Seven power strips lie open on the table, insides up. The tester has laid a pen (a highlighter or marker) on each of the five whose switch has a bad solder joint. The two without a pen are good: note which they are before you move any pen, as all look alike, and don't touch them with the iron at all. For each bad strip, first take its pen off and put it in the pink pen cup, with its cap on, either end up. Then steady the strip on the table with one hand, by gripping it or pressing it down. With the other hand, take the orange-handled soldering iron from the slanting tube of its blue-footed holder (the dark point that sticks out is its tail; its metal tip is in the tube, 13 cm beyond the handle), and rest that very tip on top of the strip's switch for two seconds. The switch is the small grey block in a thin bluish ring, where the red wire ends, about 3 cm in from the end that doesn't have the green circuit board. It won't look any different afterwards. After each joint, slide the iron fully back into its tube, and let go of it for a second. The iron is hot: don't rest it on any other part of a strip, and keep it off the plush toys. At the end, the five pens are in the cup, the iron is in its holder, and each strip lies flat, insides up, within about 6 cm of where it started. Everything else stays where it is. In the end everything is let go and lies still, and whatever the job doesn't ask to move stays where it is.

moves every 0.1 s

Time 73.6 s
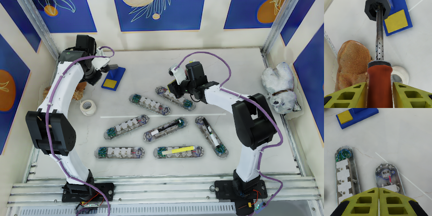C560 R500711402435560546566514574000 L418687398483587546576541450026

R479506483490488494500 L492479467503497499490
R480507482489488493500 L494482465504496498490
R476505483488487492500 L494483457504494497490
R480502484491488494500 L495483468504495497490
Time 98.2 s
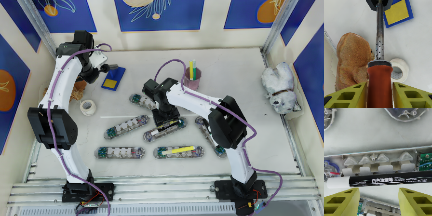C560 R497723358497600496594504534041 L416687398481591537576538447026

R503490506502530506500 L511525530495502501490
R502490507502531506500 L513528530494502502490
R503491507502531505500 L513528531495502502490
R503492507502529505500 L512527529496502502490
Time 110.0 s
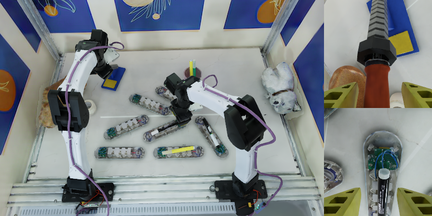C560 R511724365488599501545506411038 L423702418483591538574538444045

R502502501
R501505499499499499500
R501508499498500498500
R501510499498500498500
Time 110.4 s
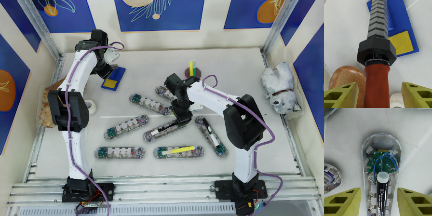C560 R511726365489599499545504411038 L423702418483591538574538444045

R501510499497500498500
R501509499
R500506499
R500503500
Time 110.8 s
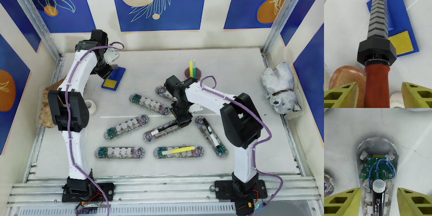C560 R512729364491600497545501411038 L423702418483591538574538444045

R499501501
R498501502
R498501502
R498501502
R498500502
R498500502500500500483
R498500502500500500483
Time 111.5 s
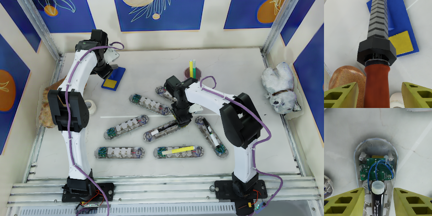C560 R512729364492600497545501411030 L423702418483591538574538444045

R498499502500500500491
R498497502
R498496503
R498496503
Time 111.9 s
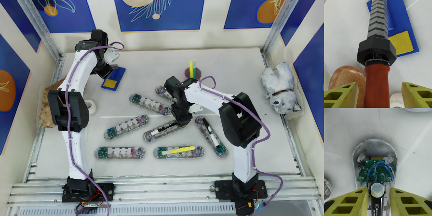C560 R512730364492600496545500411022 L423702418483591538574538444045

R498499502
R500503500499500500500
R501504499
R500503499
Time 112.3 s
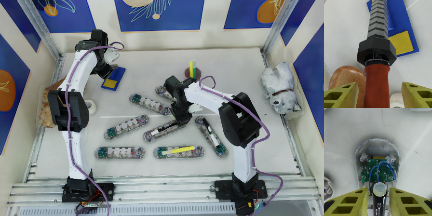C560 R512730364492600496545500411022 L423702418483591538574538444045

R500502499
hold
hold
hold
R500501499500500500486
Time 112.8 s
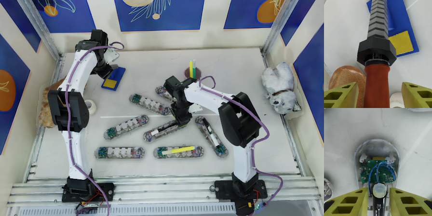C560 R512730364492600496545500411018 L423702418483591538574538444045

R500501499500500500486
R500501500500500500493
R500501500500500500494
R500501499500500500494
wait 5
R499491501502500502490
R498482502504500503490
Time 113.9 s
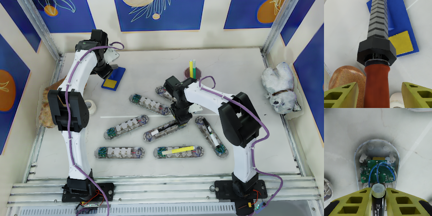C560 R512730364492600496545500411014 L423702418483591538574538444045

R499467506510498504490
R501452510515496506490
R501439517522493505490
R503435521526490502490
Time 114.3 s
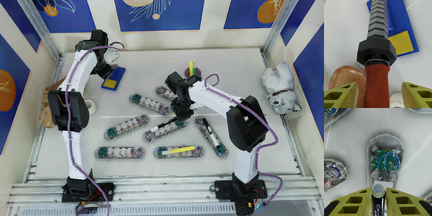C560 R512720366488599506548511413014 L423702418483591538574538444045

R502444527526487498490
R499451533526486496490
R497456535527484494490
R498458534527484492490
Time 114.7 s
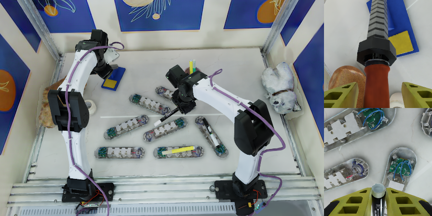C560 R513712373490597521558522422014 L423702418483591538574538444045

R496456534528483491490
R494451537529483492490
R492448539531483493490
R491447539531483494490
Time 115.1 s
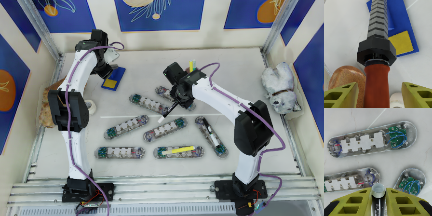C560 R513708380495593536573528437014 L423702418483591538574538444045

R492446538531483493490
R493443538532484493490
R491440538532484494490
R489438537533483495490
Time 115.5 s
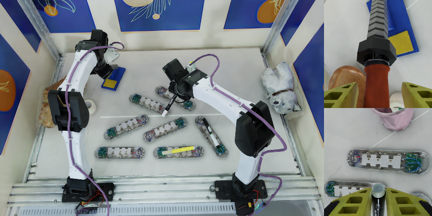C560 R512702389496585552585531457014 L423702418483591538574538444045

R490439536532483495490
R493441536532484494490
R496443534532485493490
R497443533532485493490
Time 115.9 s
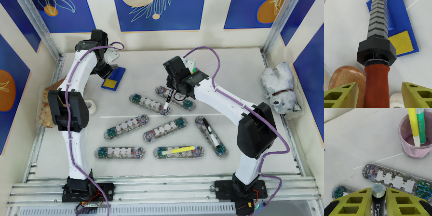C560 R509694398490572569594529483014 L423702418483591538574538444045

R498441533532485494490
R499437535533486495490
R500434534534486495490
R498433532534486495490
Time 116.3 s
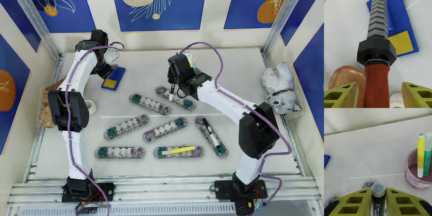C560 R509689407486559580598520503014 L423702418483591538574538444045

R496433528534485496490
R494432525533483496490
R493435526532481497490
R493437528530481497490
